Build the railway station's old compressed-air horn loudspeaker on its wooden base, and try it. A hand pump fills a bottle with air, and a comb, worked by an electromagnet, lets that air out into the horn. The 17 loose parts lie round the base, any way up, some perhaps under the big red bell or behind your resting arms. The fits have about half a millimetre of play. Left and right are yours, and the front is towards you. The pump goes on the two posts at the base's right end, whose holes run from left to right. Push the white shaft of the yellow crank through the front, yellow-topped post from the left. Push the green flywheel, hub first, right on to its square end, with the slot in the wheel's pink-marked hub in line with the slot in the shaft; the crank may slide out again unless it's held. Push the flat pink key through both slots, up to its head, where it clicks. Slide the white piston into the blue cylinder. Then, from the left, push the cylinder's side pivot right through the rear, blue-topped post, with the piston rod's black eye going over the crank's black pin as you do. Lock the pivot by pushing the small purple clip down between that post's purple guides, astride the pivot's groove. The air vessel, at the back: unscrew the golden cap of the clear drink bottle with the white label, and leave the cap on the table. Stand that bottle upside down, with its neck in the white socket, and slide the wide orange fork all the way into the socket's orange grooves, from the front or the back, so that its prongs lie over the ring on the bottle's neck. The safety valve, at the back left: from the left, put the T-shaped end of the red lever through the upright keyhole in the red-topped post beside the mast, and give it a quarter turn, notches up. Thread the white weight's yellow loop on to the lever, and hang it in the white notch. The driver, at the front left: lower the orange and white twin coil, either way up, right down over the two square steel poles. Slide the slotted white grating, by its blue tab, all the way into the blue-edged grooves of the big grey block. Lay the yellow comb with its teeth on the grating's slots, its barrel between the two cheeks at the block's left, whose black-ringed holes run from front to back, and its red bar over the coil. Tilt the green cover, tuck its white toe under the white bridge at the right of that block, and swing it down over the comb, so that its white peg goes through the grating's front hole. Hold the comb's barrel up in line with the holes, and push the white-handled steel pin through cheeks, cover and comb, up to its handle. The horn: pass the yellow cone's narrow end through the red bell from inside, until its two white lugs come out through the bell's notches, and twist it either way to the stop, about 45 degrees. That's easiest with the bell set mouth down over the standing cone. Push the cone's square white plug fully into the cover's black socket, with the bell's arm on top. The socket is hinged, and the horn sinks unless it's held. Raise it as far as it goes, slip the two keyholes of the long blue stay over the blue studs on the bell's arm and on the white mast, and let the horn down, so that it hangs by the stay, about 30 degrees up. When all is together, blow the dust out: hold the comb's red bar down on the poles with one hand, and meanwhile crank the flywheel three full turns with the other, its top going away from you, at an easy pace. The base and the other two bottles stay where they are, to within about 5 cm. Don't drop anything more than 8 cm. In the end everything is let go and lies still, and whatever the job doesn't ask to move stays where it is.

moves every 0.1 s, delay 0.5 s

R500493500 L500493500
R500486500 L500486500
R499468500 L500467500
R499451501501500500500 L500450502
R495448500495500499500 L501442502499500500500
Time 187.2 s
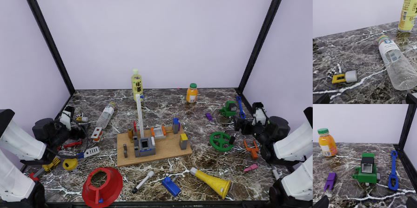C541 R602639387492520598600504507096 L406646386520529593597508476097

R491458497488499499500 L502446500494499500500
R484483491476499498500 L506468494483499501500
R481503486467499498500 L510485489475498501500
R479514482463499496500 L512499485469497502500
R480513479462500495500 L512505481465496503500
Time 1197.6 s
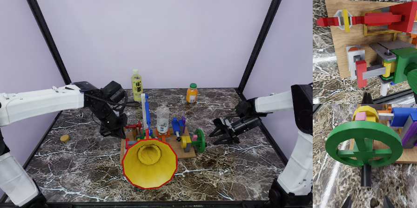C541 R560651360419558490489501599039 L466637353533594502594467510000

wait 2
L501503500
L501506500
L503513501
L505518502
L507521505
L508521506
L507518507
L506517507
L506517507
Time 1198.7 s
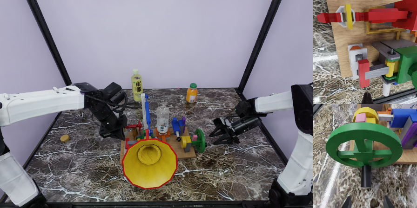C541 R560651360419557490489501599039 L466638352532595501594468510000

L505515506
L504516506
L504516506
L504516505
L504517505
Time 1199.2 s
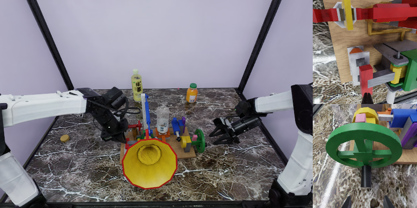C541 R560651360419557490489501599039 L467643352533595502594467509000

L504515505
L504514505
L504512505
L504510505
L503510505
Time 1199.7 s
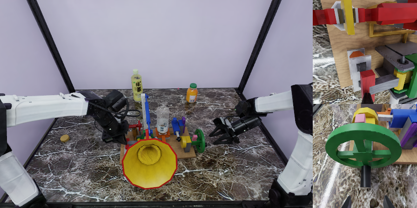C541 R560651361419557490489501599039 L467645352533594502594467509000

L503510504
L502508504
L501505503
L501503502
L501503502
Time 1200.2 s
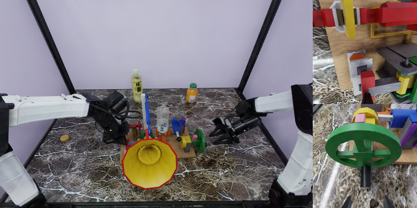C541 R560651361419557490489501599039 L467647352533594502594467509000

L501503502
L501503502
L501503502
L501503502
L501503502
L501503502
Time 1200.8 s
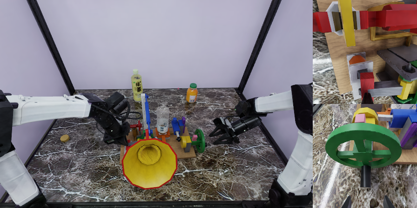C541 R560651361419557490489501599039 L467648353533594502594467509000

L501503502
L501503502
L501505502
L501506502
L501506502
L501506502
L501506502
L501506502
L501506502
L501506502
L501506502
L501506502
L501506502
L501506502
L501506502
L501506502
L501506502
R497502499 L501506502
R494505498 L501506502
R490510497 L501506502
R485514494 L501506502
R483517492 L501506502
R484517493497501500500 L501506502
R489513496 L501506502
R491512497498502500500 L501506502
R491510496 L501506502
R491510495 L501506502
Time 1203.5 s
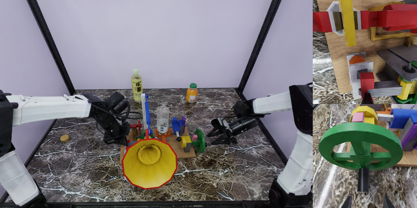C541 R557653361419558491488499599039 L467648353533594502594467510000

R491509494 L501506502
R492509495497501500500 L501506502
R493509494497501500500 L501506502
R494509494497501500500 L501506502
R495508494497501500500 L501506502
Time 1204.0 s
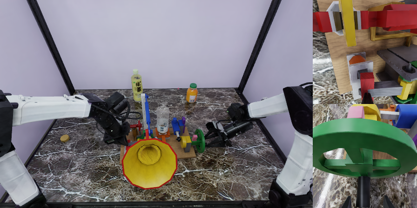C541 R553656360419558491488499599039 L467648353533594502594467510000

R497507494 L501506502
R498506494 L501506502
R499505494 L501506502
R500505493 L501506502
R500505493 L501506502
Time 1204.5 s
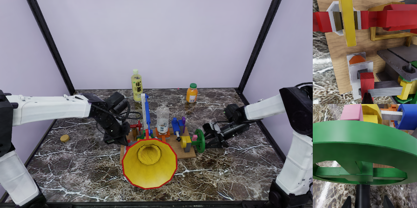C541 R550658360419558491489499599039 L467648353533594502594467510000

R500504493 L501506502
R499503496 L501506502
L501506502
L501506502
L501506502
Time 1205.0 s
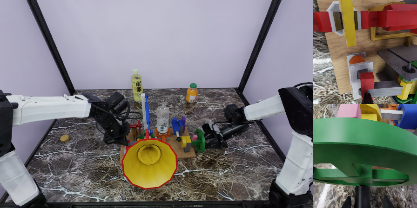C541 R550659360419558491489500599039 L467648353533594502594467510000

L501506502
L501506502
L501506502
R502499501500501500469 L501506502
R504499502500501500469 L501506502
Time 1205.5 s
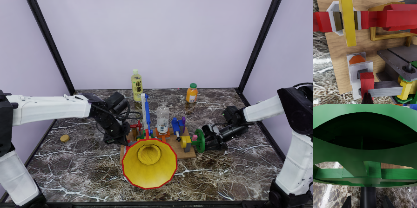C541 R550660359419558490489502599039 L467648353533594502594467510000

R505499502500501500480 L501506502
R505499502500501500491 L501506502
R504499503501501500491 L501506502
R504499503501501500491 L501506502
R504499503 L501506502
R504499503 L501506502
R504499503 L501506502
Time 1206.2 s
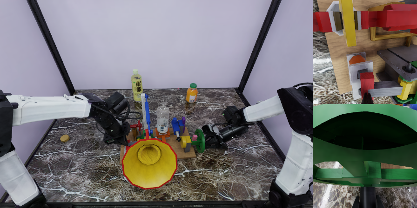C541 R550660359419558490489502599018 L467648353533594502594467510000

R504499502 L501506502
R504499502 L501506502
R504499502 L501506502
R503499502 L501506502
R503500502 L501506502
R503500501 L501506502
R503500501 L501506502
R502501501 L501506502
R502501501 L501506502
R502501501 L501506502
R502501501 L501506502
R502501501 L501506502
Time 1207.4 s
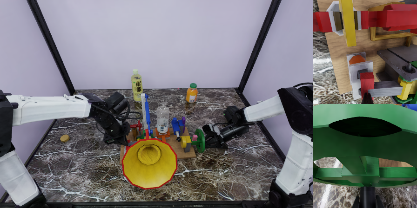C541 R550659359418557491490501599018 L467648353533594502594467510000

R502501501 L501506502
R502501501 L501506502
R502501501 L501506502
R501502496 L501506502
R499502491500499498490 L501506502
R500500484 L501506502
R501497481 L501506502
R502492478502499497490 L501506502
R502488478502499497490 L501506502
R502482481502499497490 L501506502
R502478483501500497490 L501506502
R501475488500500496490 L501506502
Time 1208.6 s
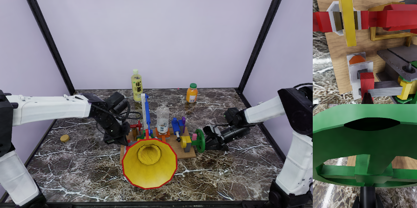C541 R550659356417555489489503599018 L467648353533594502594467510000

R500473493500500496490 L501506502
R500474500499500496490 L501506502
R500473506498501496490 L501506502
R499475512498501496490 L501506502
R498477517499500496490 L501506502
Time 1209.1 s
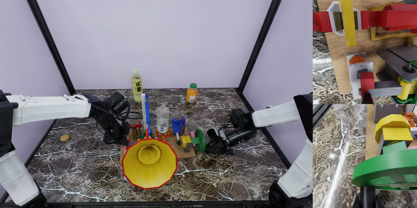C541 R551652348417555490489500599018 L467648353533594502594467510000

R498481523500500496490 L501506502
R497487525500500496490 L501506502
R497497523497500497490 L501506502
R497502523497500497490 L501506502
R496508525498500497490 L501506502
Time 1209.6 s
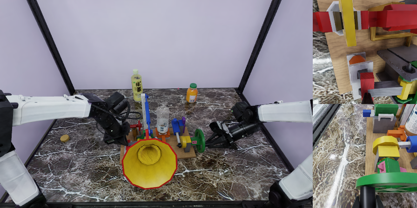C541 R551644350417555490489501599018 L467648353533594502594467510000

R496513526499500497490 L501506502
R496519522500499497490 L501506502
R497523520501499497490 L501506502
R497528514502499497490 L501506502
R498531509502499496490 L501506502
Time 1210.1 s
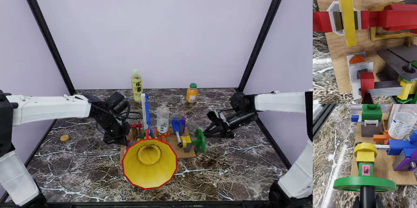C541 R551640360417556491490501599018 L467648353533594502594467510000

R498533502502499496490 L501506502
R499535496502499496490 L501506502
R499534487501498496490 L501506502
R499533480500498495490 L501506502
R501528472499498495490 L501506502
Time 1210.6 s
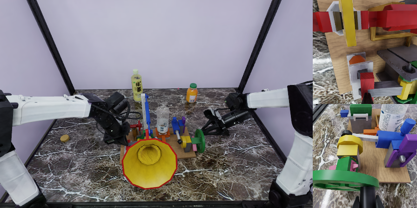C541 R550646367417555491491503600018 L467648353533594502594467510000

R502524467498498495490 L501506502
R502514464497498495490 L501506502
R502502469501498496490 L501506502
R502492477505498495490 L501506502
R502489479505498495490 L501506502
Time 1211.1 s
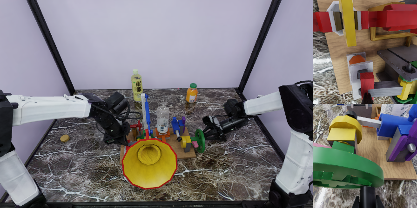C541 R550655366416554493491499600018 L467648353533594502594467510000

R502484482504499495490 L501506502
R502480484502499496490 L501506502
R501477488501499496490 L501506502
R500475492501499496490 L501506502
R500474500500500496490 L501506502
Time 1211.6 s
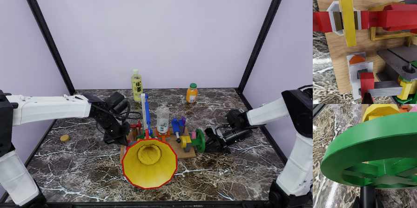C541 R551658352417554489490504599018 L467648353533594502594467510000

R500473506500500496490 L501506502
R499474512499500496490 L501506502
R499477517499500496490 L501506502
R498481522500500496490 L501506502
R497487525500500496490 L501506502
